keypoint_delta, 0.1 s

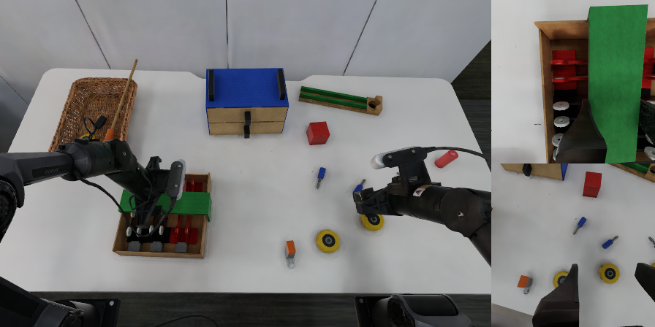R 290 550 232, -14 87 47, 96 0 27, 75. L -176 669 251, 24 97 0, -3 1 -100, 55. Camera 733, 3 88 47, 100 -3 0

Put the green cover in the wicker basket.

R500500500496500499504500501 L500496500502498540499500458
